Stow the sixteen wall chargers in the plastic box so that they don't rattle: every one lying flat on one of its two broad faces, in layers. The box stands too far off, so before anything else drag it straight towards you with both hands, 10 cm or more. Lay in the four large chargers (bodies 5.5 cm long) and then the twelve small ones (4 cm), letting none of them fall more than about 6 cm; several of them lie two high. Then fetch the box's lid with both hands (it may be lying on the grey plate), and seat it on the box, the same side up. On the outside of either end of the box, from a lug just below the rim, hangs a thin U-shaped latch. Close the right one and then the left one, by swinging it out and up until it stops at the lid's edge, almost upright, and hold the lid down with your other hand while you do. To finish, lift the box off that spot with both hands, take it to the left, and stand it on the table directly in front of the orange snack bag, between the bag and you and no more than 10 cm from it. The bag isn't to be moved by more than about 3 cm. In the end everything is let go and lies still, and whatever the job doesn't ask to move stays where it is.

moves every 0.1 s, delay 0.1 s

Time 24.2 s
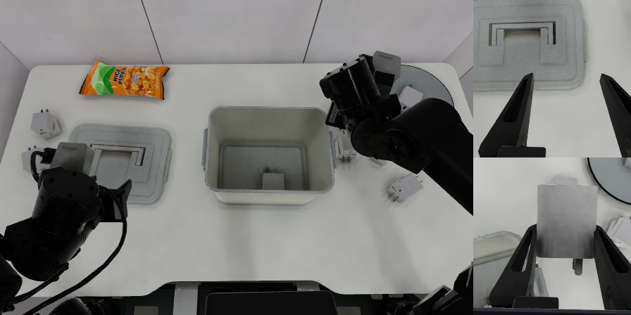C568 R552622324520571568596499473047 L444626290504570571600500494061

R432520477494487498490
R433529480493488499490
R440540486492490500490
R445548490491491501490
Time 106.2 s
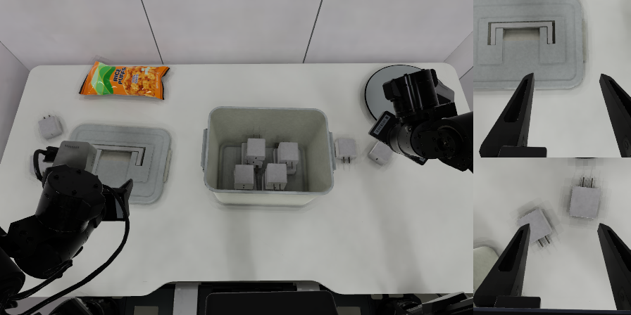C568 R579639318520587546583510445062 L445626290504571570600501494061

R519541504491506498500
R512535503492504498500
R505521500495502499500
R502510498
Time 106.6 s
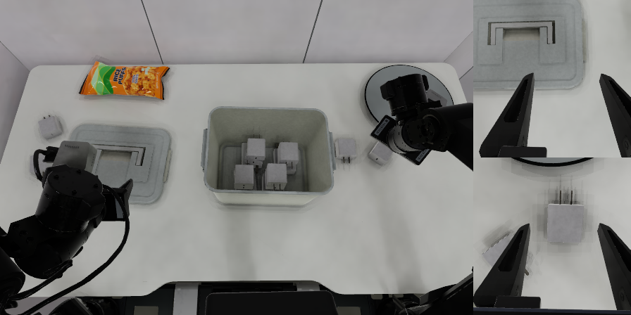C568 R586652321525590535579502438062 L445626290504571570600501494061

R501503497
R501502497
R501502497
R500502498
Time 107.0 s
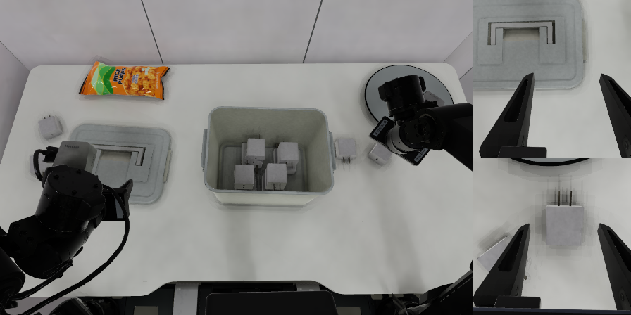C568 R586653321526590534579501438062 L445626290504571570600501494061

hold
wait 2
R501513500
R503525502499501500500
R504528501
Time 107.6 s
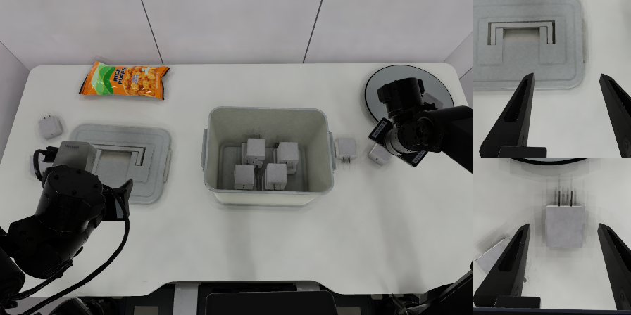C568 R586656321526590535578502438062 L445626290504571570600501494061

R504526501
R502514500499500500462
R501505500499500500462
R500501501500500500476
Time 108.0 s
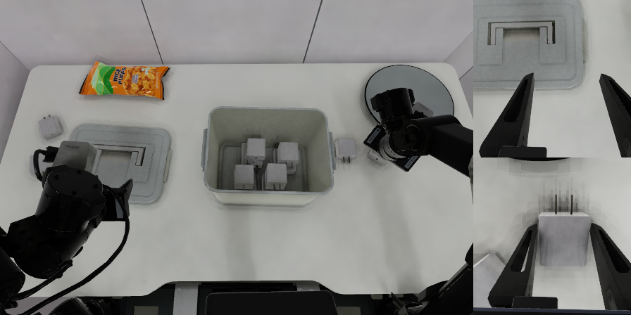C568 R587664321526591533578500437044 L445626290504571570600501494061

R500500501500500500485
R500499501500500500485
R500499501500500500485
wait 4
R497485498502499499490
R493471495504498499490
R481451493507495499490
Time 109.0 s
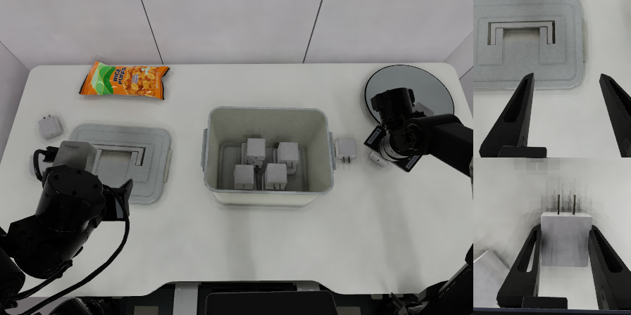C568 R587662320527591532578499437040 L445626290504571570600501494061

R471439492509494499490
R460437490510491499490
R454440488509490499490
R446447487507488499490
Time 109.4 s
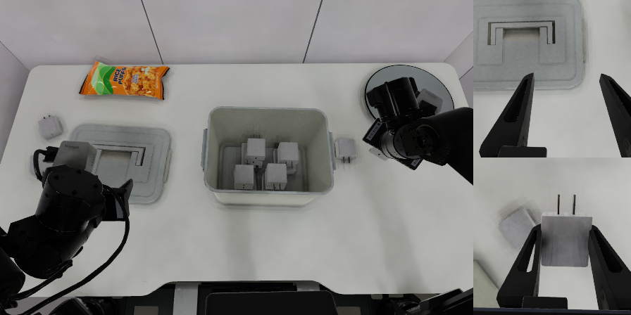C568 R576641315526587542583503444040 L445626290504571570600501494061

R441452487506486499490
R435463486505484499490
R431473486503482498490
R430496486500480498490
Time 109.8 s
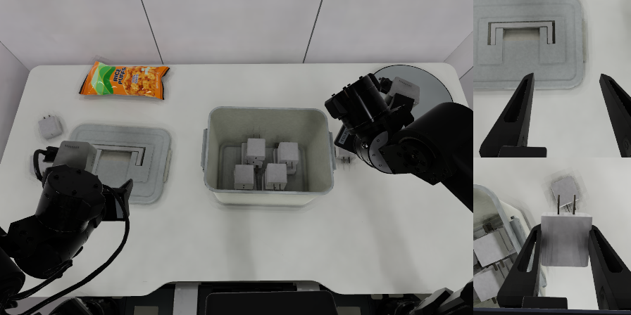C568 R554624309519583552592504460040 L445626290504571570600501494061

R430514486498480499490
R441528488495483499490
R451534491494485499490
R465534494493489500490
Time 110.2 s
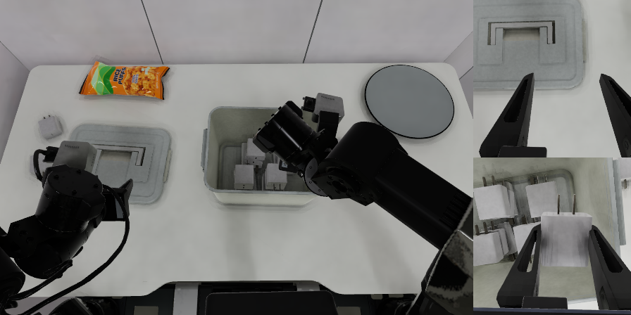C568 R530630304508585552599501484040 L445626290504571570600501494061

R474533495493491500490
R484527497494493500490
R490522498493494500490
R496511499496497500514
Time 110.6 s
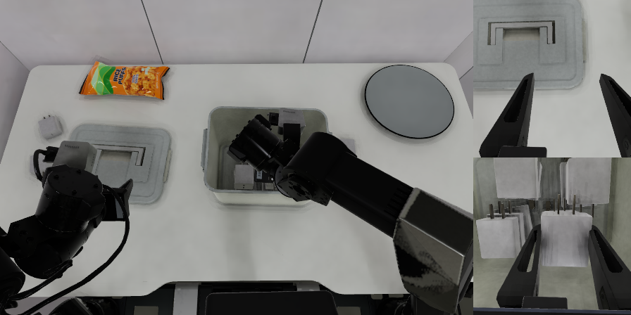C568 R520641302501590544600501495040 L445626290504571570600501494061

R499503501499499500511
R500501500500500500507
hold
hold
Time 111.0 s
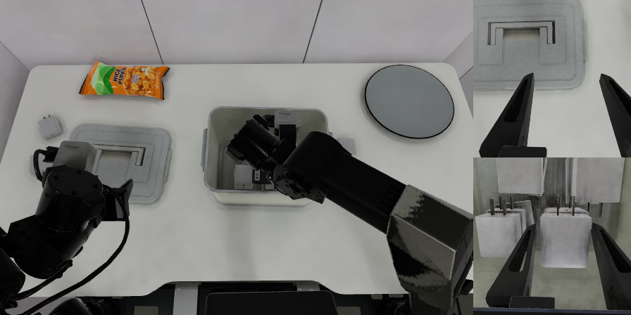C568 R520643302500591542600501497050 L445626290504571570600501494061

hold
hold
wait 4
R504484499501498501500
R507469497502497503500
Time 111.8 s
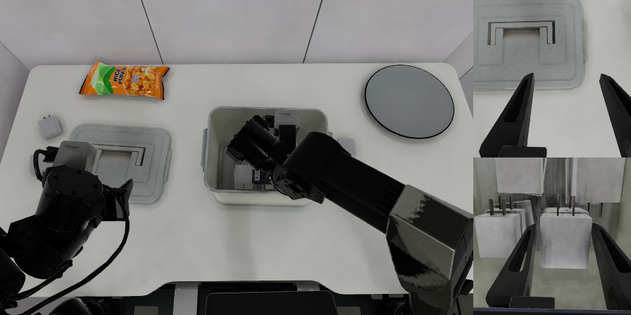C568 R520643302501591541600500498050 L445626290504571570600501494061

R525454503504496505500
R542448509505494506500
R560459515505495505507
R569472516505496503507
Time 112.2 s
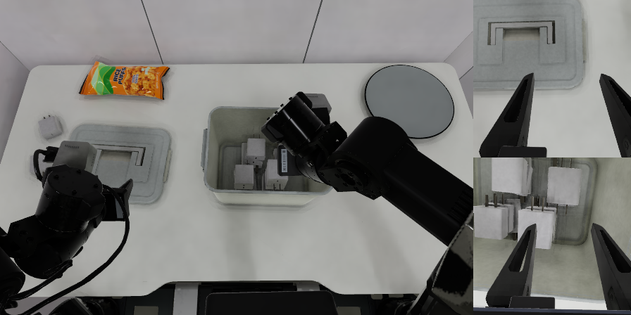C568 R531628304492589544600505508051 L445626290504571570600501494061

R573497517504497500509
R571514518503497499506
R558537517501499498500
R544551517500500497500
